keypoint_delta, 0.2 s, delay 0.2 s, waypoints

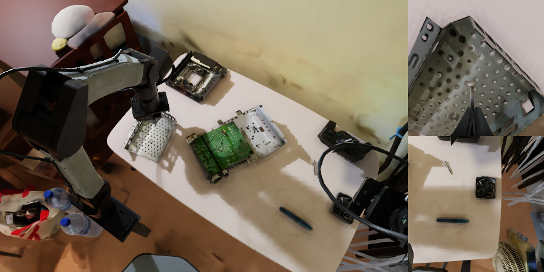R 315 480 83, 24 89 38, 85 -1 -53, 98. L -153 737 403, -1 100 -4, 97 2 25, 3. Camera 789, 0 90 43, 100 0 0

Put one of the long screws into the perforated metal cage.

R500500500 L495513500495501504503501507
